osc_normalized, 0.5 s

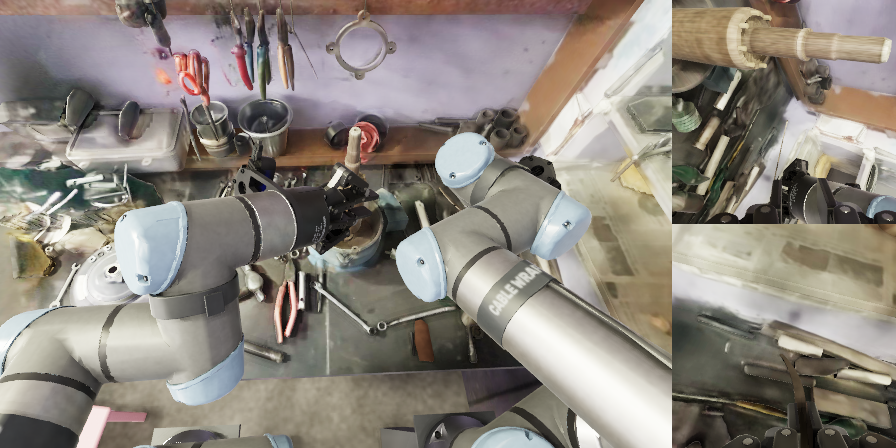R 388 -387 191, 4 -63 -77, -97 -22 13, 9. L 360 -68 350, 48 -72 -50, 43 -31 85, 28. Camera 76 -1 771, 51 -4 -86, -4 -100 2

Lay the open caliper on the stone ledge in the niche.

[-0.234, -0.450, 0.111, -0.436, -0.056, -0.624, 1.00, 0.000, 0.000, 0.000, 0.000, 0.000, 0.000, 0.35]
